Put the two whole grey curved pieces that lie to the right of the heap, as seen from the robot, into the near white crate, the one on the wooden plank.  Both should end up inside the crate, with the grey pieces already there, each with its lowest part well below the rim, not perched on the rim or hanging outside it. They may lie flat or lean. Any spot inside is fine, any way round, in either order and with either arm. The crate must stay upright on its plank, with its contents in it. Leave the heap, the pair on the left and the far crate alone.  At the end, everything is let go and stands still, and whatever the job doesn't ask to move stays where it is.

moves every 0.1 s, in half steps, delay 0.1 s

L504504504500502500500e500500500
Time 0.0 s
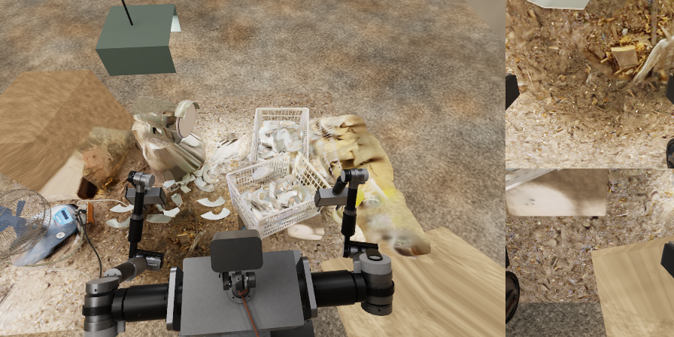C558 R587802382499600496600501507082e602797332 L378812388498600500600502505082e376795321

R500496504 L521524512500514498500e502504494
R500496504 L534542525504526498500e503508490
L550558536506534496500e503510486
R500496502 L565574543506542496500e503510484
R500496502 L577586544508550497500e503512482
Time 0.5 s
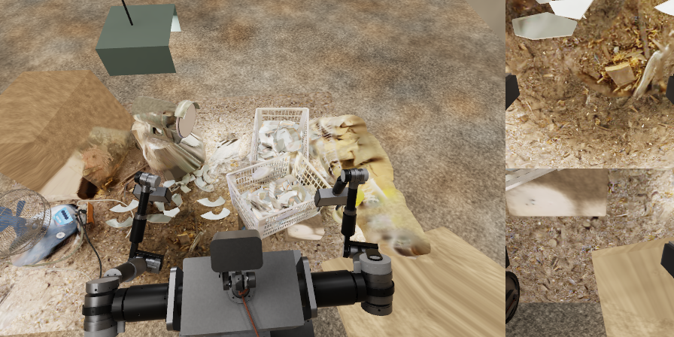C558 R587802382499600496600501507082e602797332 L385819397500600508599501486082e375795320

L591598541510556495500e501514480
L600608533510558495500e502514478
L607614524510558495500e502514478
L611616512512560495500e504514476
L610616500514558495500e504514474
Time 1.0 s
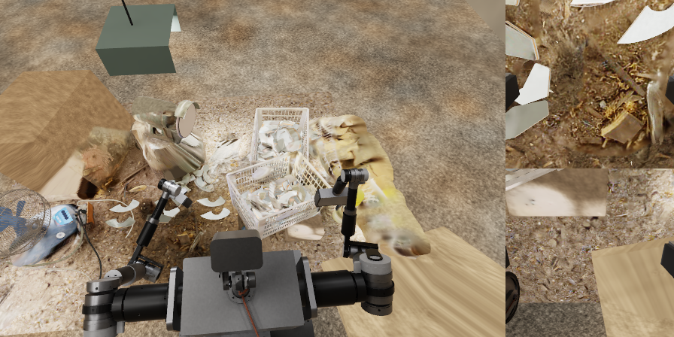C558 R587802382499600496600501507082e602797332 L409843410510598519579504439082e375798316

L609614488513554493500e504514476
L602608477512550495500e504512478
L591598469512546495500e504512478
L579586464508540495500e503510480
L565570465506530496500e505508484
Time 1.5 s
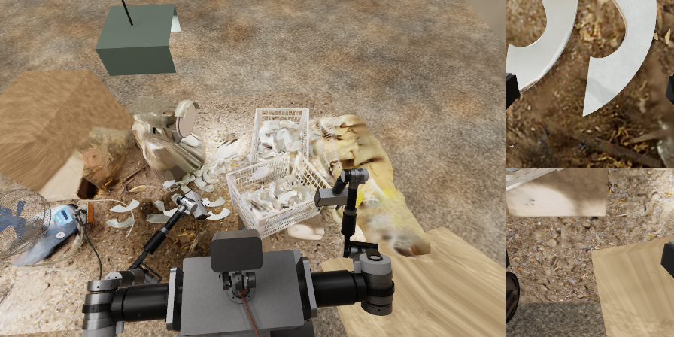C558 R587802382499600496600501507082e602797332 L434868410525593526544513411082e375800311

L548552469506522498500e505506486
L532534474502514498500e503506490
L515518481498506500500e502504494
L509510487
L509508489
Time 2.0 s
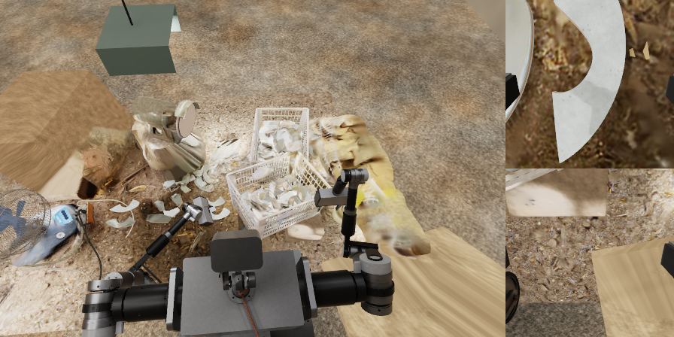C558 R587802382499600496600501507082e602797332 L441876407530592526532517407082e375801309

L509508489
L509510489
L509508489
L505506492
L502504494
hold
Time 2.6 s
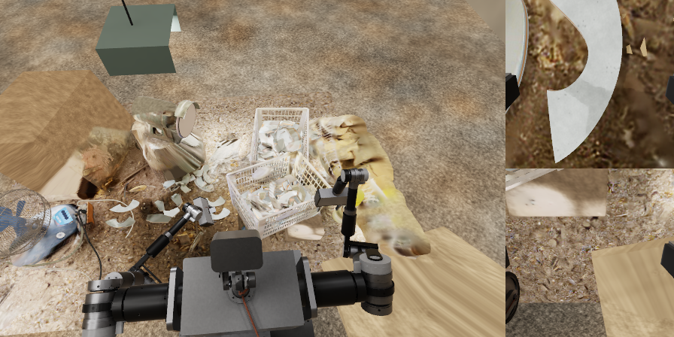C558 R587802382499600496600501507082e602797332 L441877406530592526531516406082e375801309

hold
hold
hold
L508510501502502500479
L514518503502502498479
L518524499500500498493
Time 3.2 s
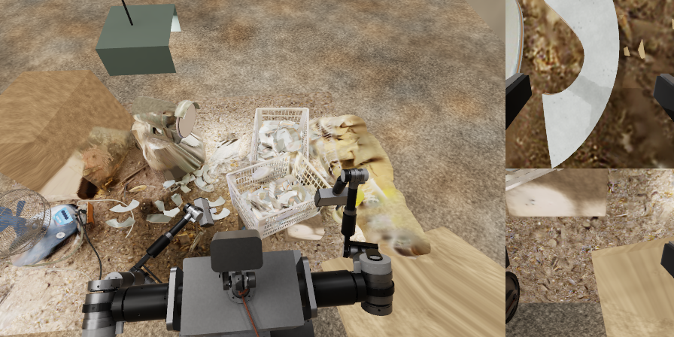C558 R587802382499600496600501507082e602797332 L442878406530592526531516406065e376802309

L516524501
L516520501
L512522503
L512524505
L508522507
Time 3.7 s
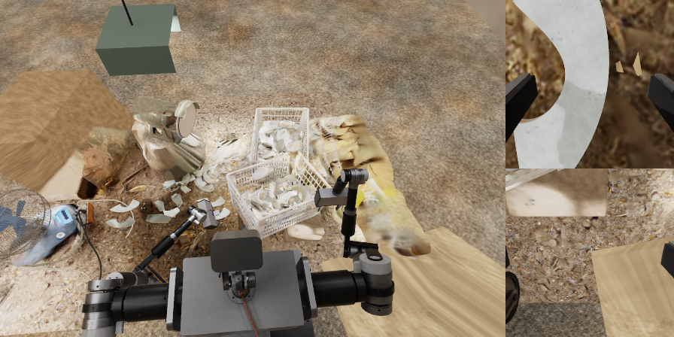C558 R587802382499600496600501507082e602797332 L446885405531592525531515406061e380802310

L508518505
L506518504
L504512504
L502508502
L502504500500502500460
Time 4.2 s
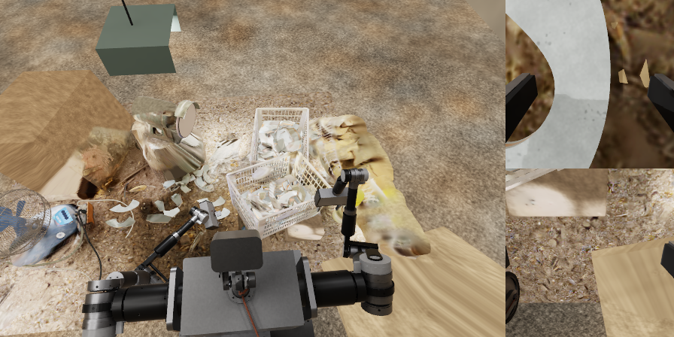C558 R587802382499600496600501507082e602797332 L448890406531592525531515406061e382802311

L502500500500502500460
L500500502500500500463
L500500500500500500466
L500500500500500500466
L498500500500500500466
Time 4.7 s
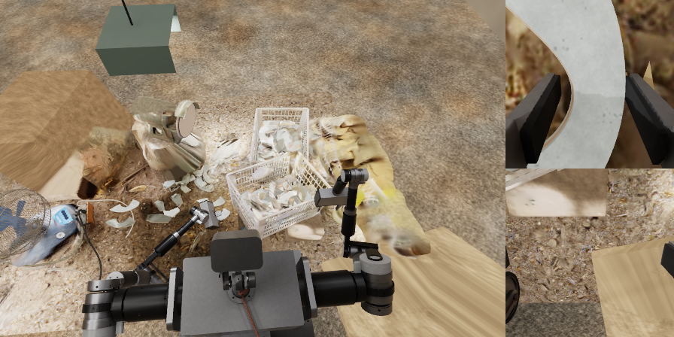C558 R587802382499600496600501507082e602797332 L448890407531592525530516406035e382802311

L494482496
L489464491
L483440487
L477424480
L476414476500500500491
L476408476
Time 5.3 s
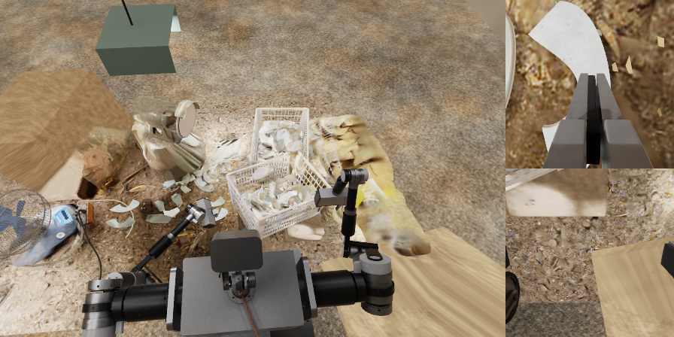C558 R587802382499600496600501507082e602797332 L445875404531592525530516406000e376802308

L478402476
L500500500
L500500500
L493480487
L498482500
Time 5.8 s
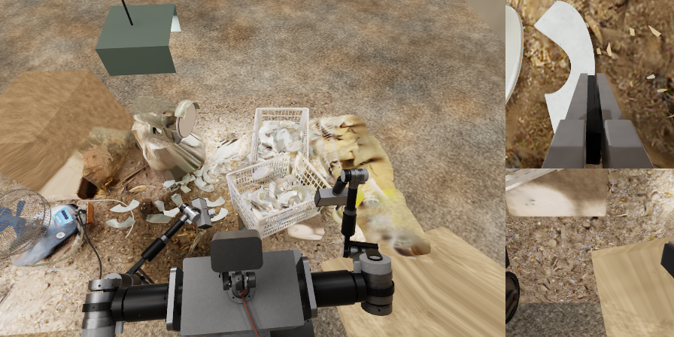C558 R587802382499600496600501507082e602797332 L443864399531592524530515406000e372802306

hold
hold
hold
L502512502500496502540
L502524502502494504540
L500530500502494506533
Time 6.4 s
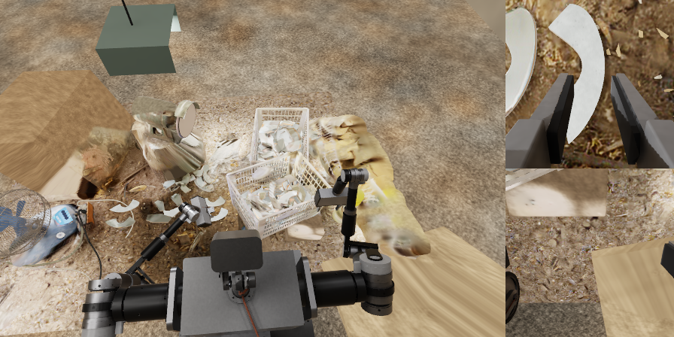C558 R587802382499600496600501507082e602797332 L441864401529592527532517407040e372802306

L502528502502494504514
L504524502504494504500
L502522500504494504500
L504518498
L502516500500498502500
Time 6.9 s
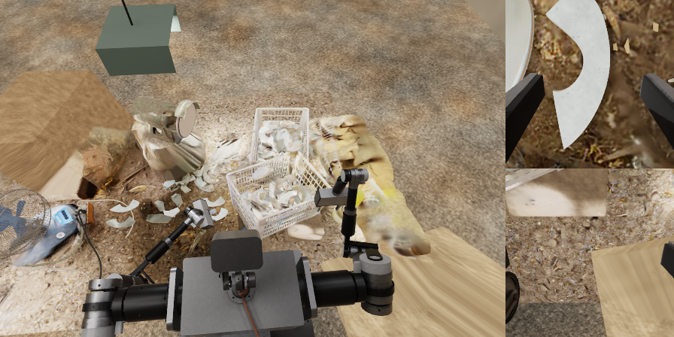C558 R587802382499600496600501507082e602797332 L441870401524592530536520409053e375804304

L500516502502496504500
L502514502
L502514500502496502500
L500512500
L502512500
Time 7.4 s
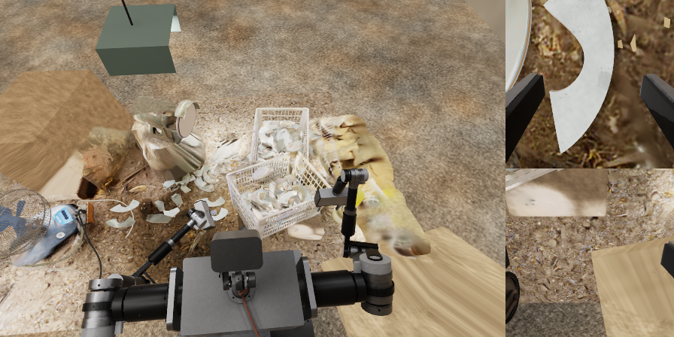C558 R587802382499600496600501507082e602797332 L441874402521592532538523410053e377804303

L502510502500498502500
L500508500
L502506500502498502500
L500508500
L502508500
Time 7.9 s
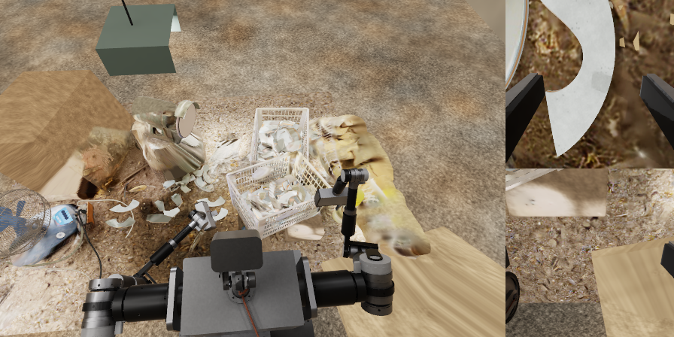C558 R587802382499600496600501507082e602797332 L442876402519592533540524411053e379805302

L500506500
L500504500500498500500
L500504500
L500506500500498502500
L500506502
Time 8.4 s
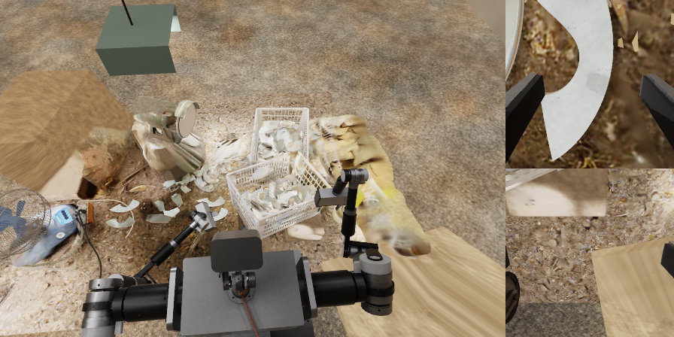C558 R587802382499600496600501507082e602797332 L442878402518592534540524412053e379805302

L502504500
L500504500502498500500
L500504502
L500506500
L502504500
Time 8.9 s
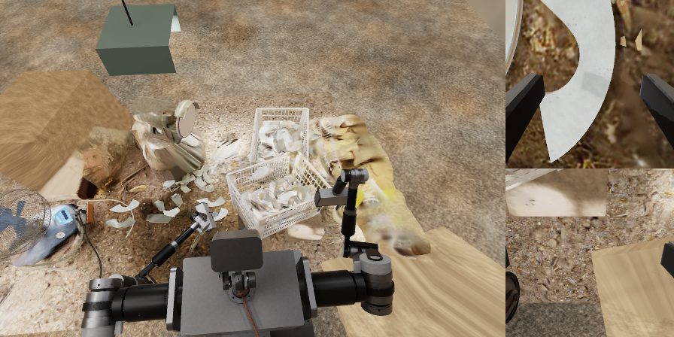C558 R587802382499600496600501507082e602797332 L442879402517592535541525412053e380805302

L502504500500498502500
hold
hold
hold
hold
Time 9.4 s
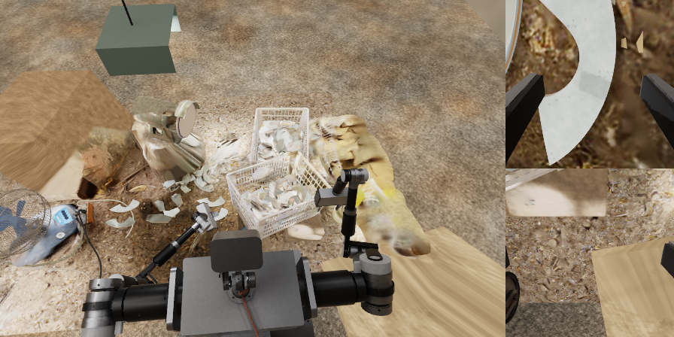C558 R587802382499600496600501507082e602797332 L442879402516592535542526413053e381805302

L504506502
L508512507
L510514507502502500500
L510512505
L508512505
L506506502
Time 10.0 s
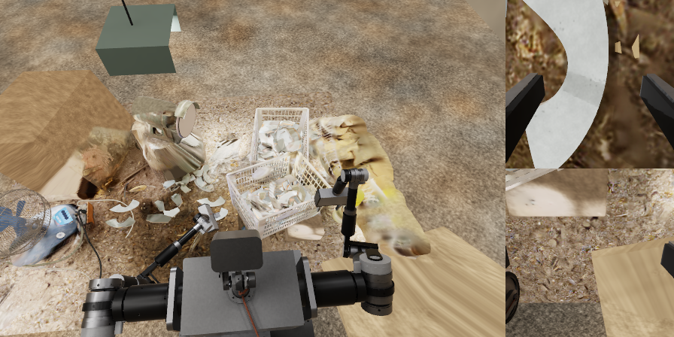C558 R587802382499600496600501507082e602797332 L444883402516592535541526413053e383805302

L504506502
L502510504
L502510504
L502508504
L502508504
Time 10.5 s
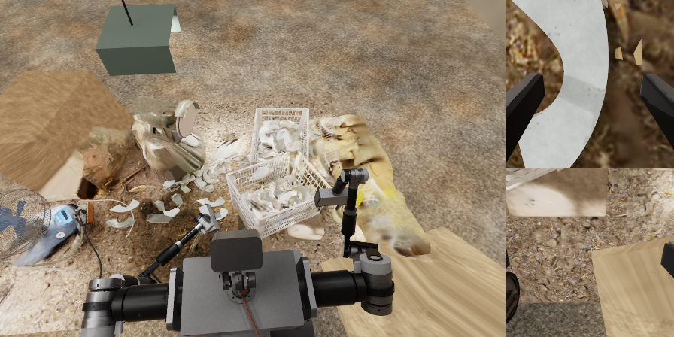C558 R587802382499600496600501507082e602797332 L445886403516592535541526413053e384805303

L502506504
L502506502
L502506502
L500506502
L502504502
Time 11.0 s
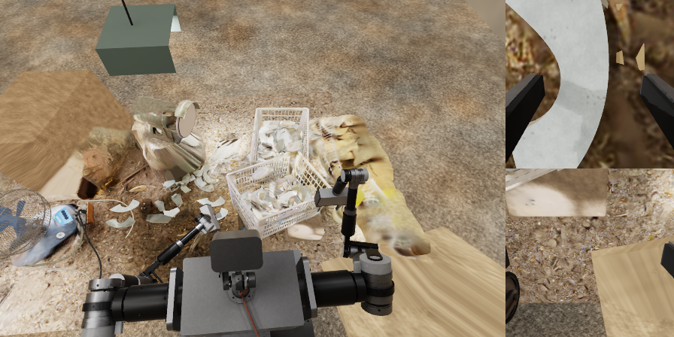C558 R587802382499600496600501507082e602797332 L445887404516592535541526412053e385805304

L500504502
L502504502
L502504502
L500504502
L500504502
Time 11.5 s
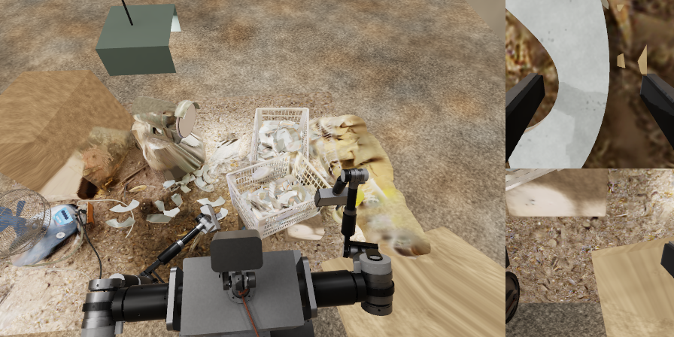C558 R587802382499600496600501507082e602797332 L446888404516592535541526412053e385805304

L500504502
L502504502
L502506500
L502504502
L500500500
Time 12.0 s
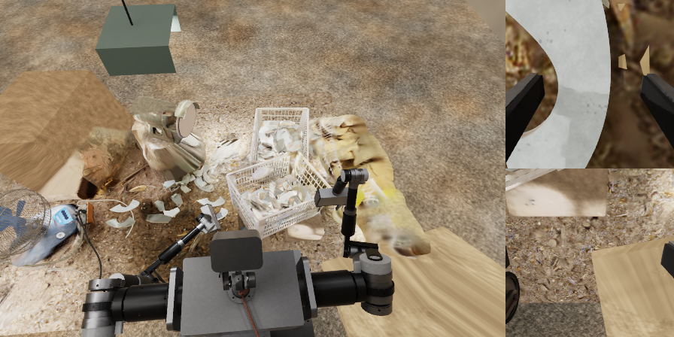C558 R587802382499600496600501507082e602797332 L446889405516593534540526412054e386805305

hold
hold
hold
hold
L498498502500502500488
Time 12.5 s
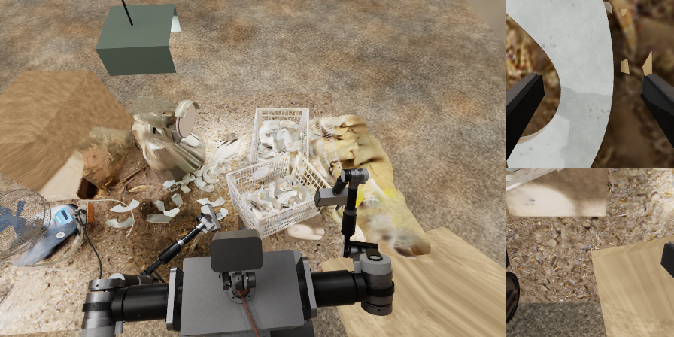C558 R587802382499600496600501507082e602797332 L446889405517592535541526412054e386805305

L498498504500502500488
L498500504
L500498504
L500500502500500500495
L500502502500500500495
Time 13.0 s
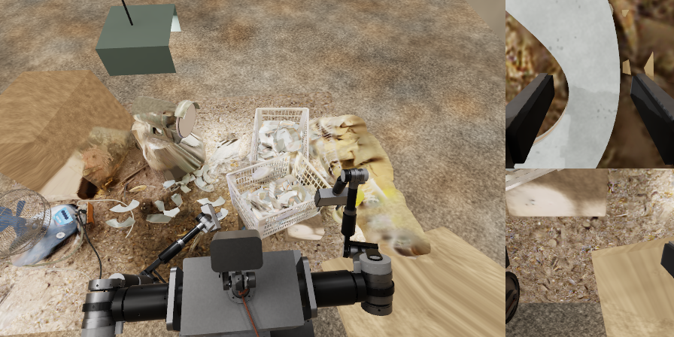C558 R587802382499600496600501507082e602797332 L446889406517592535540526412039e386804305

hold
hold
hold
hold
L500504500500500500462
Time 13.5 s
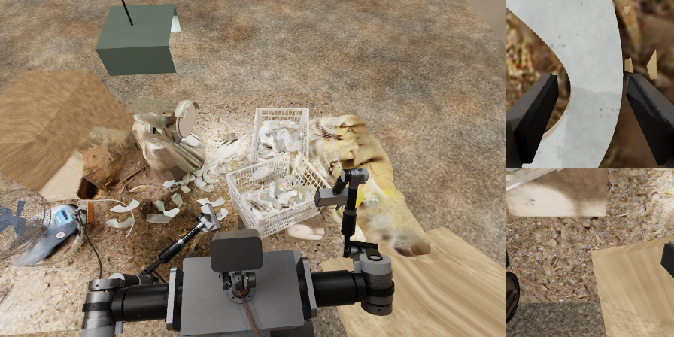C558 R587802382499600496600501507082e602797332 L446889406517592535540526412038e386804306

L502504500500500500462
L502502500500500500466
L500500502500500500466
L500500500500500500466
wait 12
L496488498
L490476495
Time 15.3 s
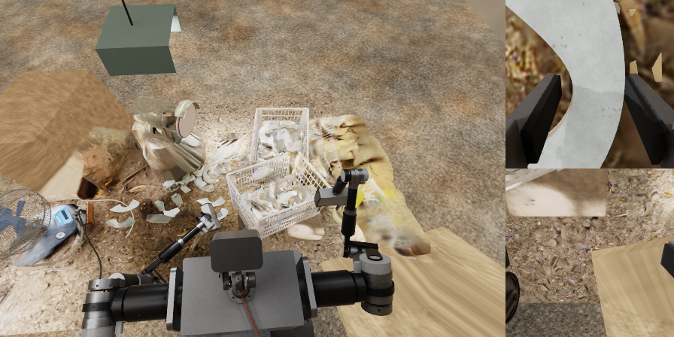C558 R587802382499600496600501507082e602797332 L446889406517592535540526412034e385804306

L488462495
L484454493
L481440489
L477428486500504498490
L475414484498506498490
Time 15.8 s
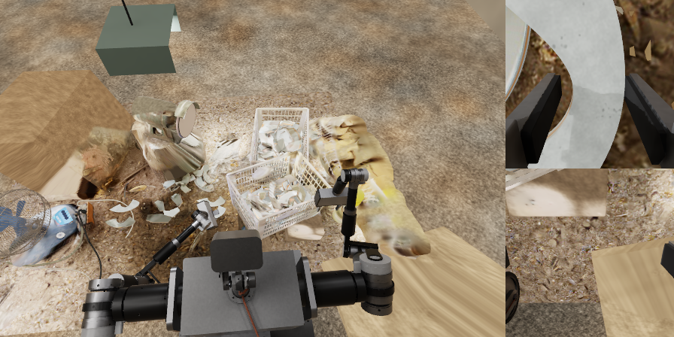C558 R587802382499600496600501507082e602797332 L442876404517592535540526412034e380804304

L473404484498508498490
L477400484498508498490
L477400484498506498490
L483396485500506498490
L487396485500508498490
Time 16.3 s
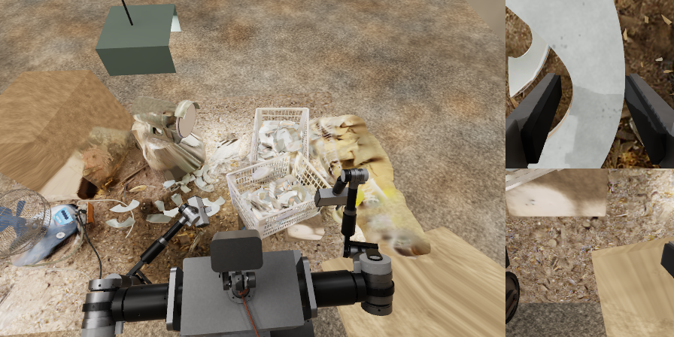C558 R587802382499600496600501507082e602797332 L436849397521593530534522409034e370802305

L493396485498508498490
L497394488498508498490
L509394491500508496490
L515394493500506496490
L527394494498506498490
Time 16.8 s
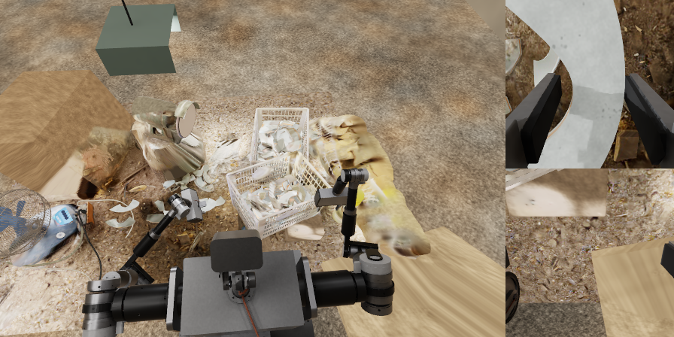C558 R587802382499600496600501507082e602797332 L435825393524593527528520406034e369798313

L536392497498508498490
L546396503500508496490
L552402506500508496490
L560408508500508498490
L567412513500508498490
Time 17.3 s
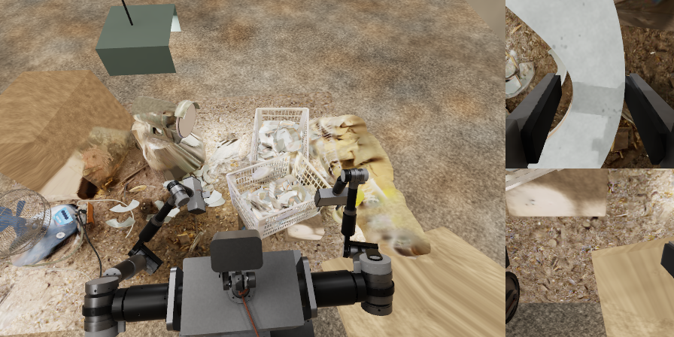C558 R587802382499600496600501507082e602797332 L445799393528593523523517404034e379790330

L571418517498508496490
L575420520498508496490
L577424522498508498490
L578426524498508498490
L580430526498508498490
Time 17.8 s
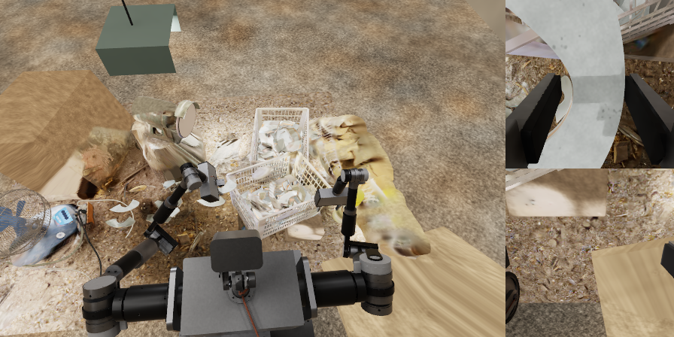C558 R587802382499600496600501507082e602797332 L464779397532593519516514402034e395776346

L582432526498508498490e532418557
L582434528498506496490e522410556
L576436532500506498490
L564450525500506500490
L553460518500506500490e512430531
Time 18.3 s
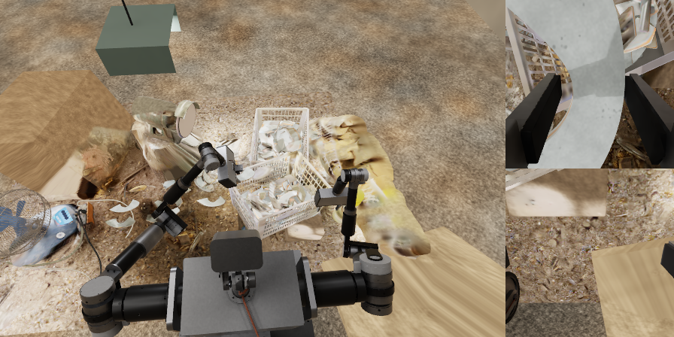C558 R587802382499600496600501507082e602797332 L485763404534593515510512401034e406757358

L527478510e490454521
L504492506
hold
hold
hold
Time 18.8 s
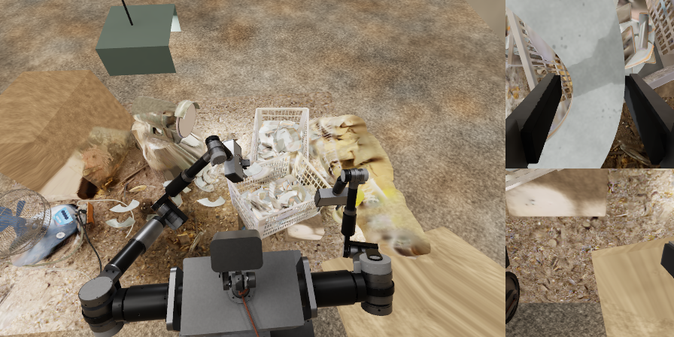C558 R587802382499600496600501507082e602797332 L491758406536592514508512401034e408749361

L510516503e502506498
L535558511496498498490e509518491
L565612517494498498490e517532483
L583658516e524542478
L586686508e528546472
L576694502e528548470
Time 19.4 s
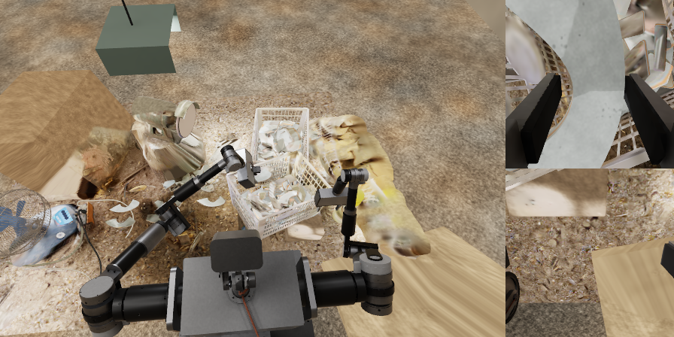C558 R587802382499600496600501507082e602797332 L505784411537592513510510401034e411755358

L561680494502500502490e528542470
L543644491504502502490e522534476
L523590490e515520483
L506536494e508506495
L502506500
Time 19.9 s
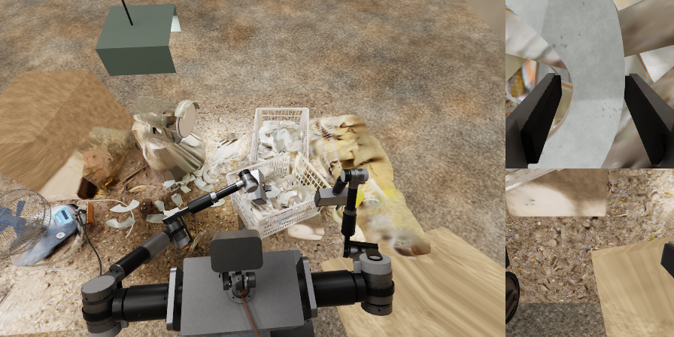C558 R587802382499600496600501507082e602797332 L517821409536592513509511401034e416764352

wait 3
L500500500
L500504500
L500506500
L500506500e517518481
L500504498e520522479
L504506494
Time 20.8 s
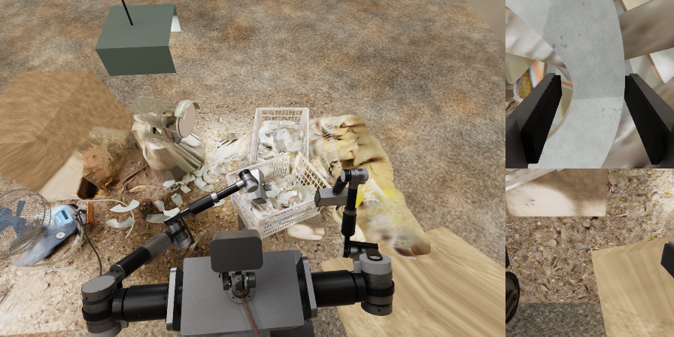C558 R587802382499600496600501507082e602797332 L517821411536592515508512401034e417766351

L502506498
L500504500
L500504500
L500506500e509508491
L500506500e511508491
L502504498
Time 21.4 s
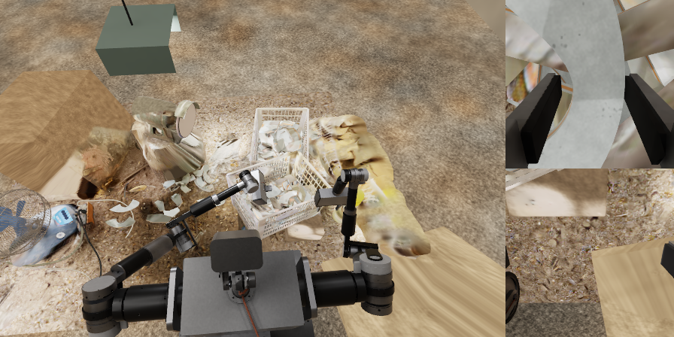C558 R587802382499600496600501507082e602797332 L517822411536592515508513401034e419768349

L500500500
hold
hold
hold
L500500500500500500528
L500500500500500500528
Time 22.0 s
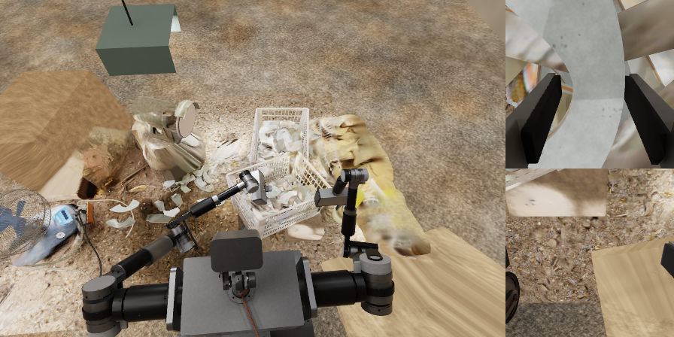C558 R587802382499600496600501507082e602797332 L517823411536592515508513401038e419768348

L500500500500500500518
hold
hold
hold
L492482501
L482466501
